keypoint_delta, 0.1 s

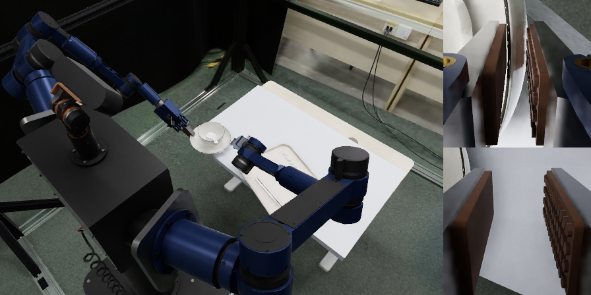R 69 1034 845, -13 79 60, 76 47 -45, 22. L -136 1069 960, 67 68 -29, -66 73 19, 9. Camera 1104, 0 77 64, 100 0 0

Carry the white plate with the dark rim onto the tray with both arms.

R500504503503502498496498502 L511500495505494498494506501
